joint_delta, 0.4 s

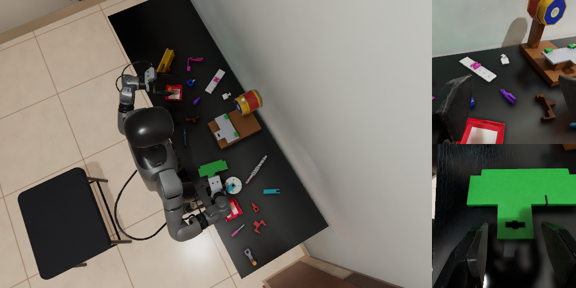R joints 10 -47 3 -8 9 -5 69, 155 -148 26, 10 76 -64, 99 -14 -1, 50. L joints 16 18 76 -38 -23 47 -79, 164 286 176, 91 -34 -23, -33 -94 8, 80. Camera 87 -322 1257, 12 25 -96, 90 -44 0

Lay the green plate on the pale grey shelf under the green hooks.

R495515516501481505483501
